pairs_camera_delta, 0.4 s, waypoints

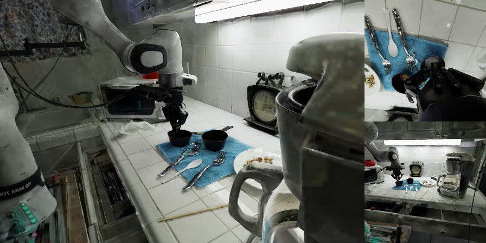R -22 34 789, 8 93 35, -62 -23 75, 12. Camera 374, -7 -93 -36

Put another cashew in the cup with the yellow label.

position x=+8 y=+16 z=+13 rotation rx=+0.5 ry=-1.0 rz=-0.1 grip=-12
